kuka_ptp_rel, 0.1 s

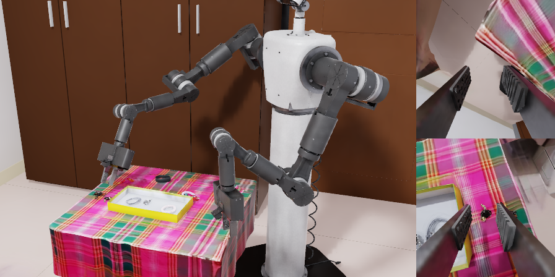R joints -32 95 58 -33 33 57 -18, 770 -64 79, 43 31 -85, 59 -81 0, 31. L joints -110 -94 99 -107 2 131 -10, 467 446 87, -6 3 -100, 4 -100 -3, 41. Camera 989 1678 878, -32 -88 -34, -94 34 0

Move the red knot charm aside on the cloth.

R: PTP_REL {A1 0.00, A2 -0.06, A3 -0.07, A4 -0.25, A5 0.01, A6 0.19, A7 0.16}
L: PTP_REL {A1 -0.03, A2 -0.19, A3 -0.12, A4 0.03, A5 0.23, A6 0.00, A7 0.17}
L: GRIP(39.9)
